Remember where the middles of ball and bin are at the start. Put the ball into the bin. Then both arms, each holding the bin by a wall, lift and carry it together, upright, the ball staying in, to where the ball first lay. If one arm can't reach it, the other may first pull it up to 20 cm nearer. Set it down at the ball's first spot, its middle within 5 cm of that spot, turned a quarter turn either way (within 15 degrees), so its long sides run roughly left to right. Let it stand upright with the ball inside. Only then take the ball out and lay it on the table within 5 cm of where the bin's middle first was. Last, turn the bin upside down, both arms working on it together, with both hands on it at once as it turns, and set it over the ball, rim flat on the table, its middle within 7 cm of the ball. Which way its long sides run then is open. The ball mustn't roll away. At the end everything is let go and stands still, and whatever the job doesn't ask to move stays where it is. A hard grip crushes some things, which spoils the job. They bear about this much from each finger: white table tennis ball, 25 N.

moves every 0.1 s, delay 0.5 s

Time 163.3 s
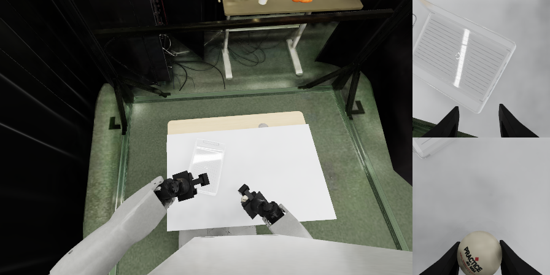C567 R541750277467588533572500570039e596642177 L484718288536590525528516405039e404633191 E500566

R490491524501495498500
R485497520500495499500
R480503519498493498500
R476503526498492498500
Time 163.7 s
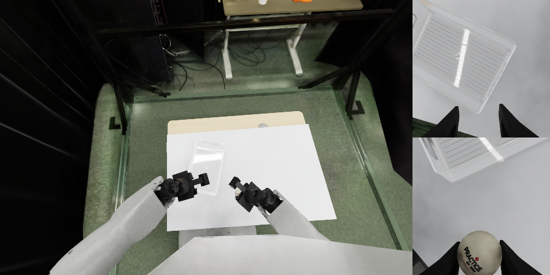C567 R532736283465590524559501581039e602642184 L484718288536590525528516405039e404633191 E500566

R485496529501496499500e486507525
R484496530502496499500e483506524
R480501527500494499500
R472506523498492499500
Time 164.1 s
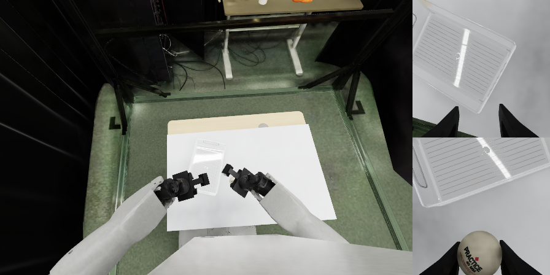C567 R526733293466591521551499586039e601645197 L484718288536590525528516405039e404633191 E500566

R482500521500495500500
R482497527501496500500
R480499529500494499500
R478504532499493497500
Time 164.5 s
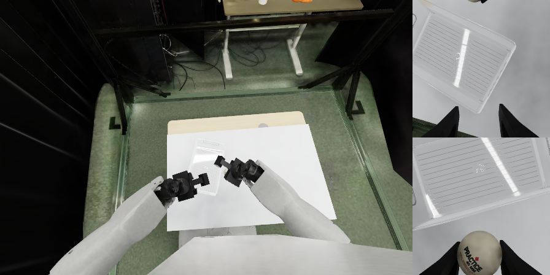C567 R519734303467593517543499590039e595648209 L484718288536590525528516405039e404633191 E500566

R484499525500495499500e481501524
R481496524501496500500e479500520
R480500517500496501500
R483505513499496499500
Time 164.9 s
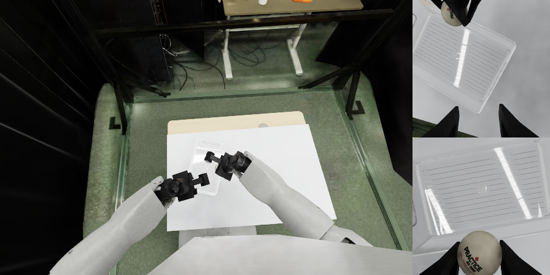C567 R511735309466593514537500593039e590649219 L484718288536590525528516405039e404633191 E500566

R487501516500497499500
R489500514
R491498510500498501500
R493499508
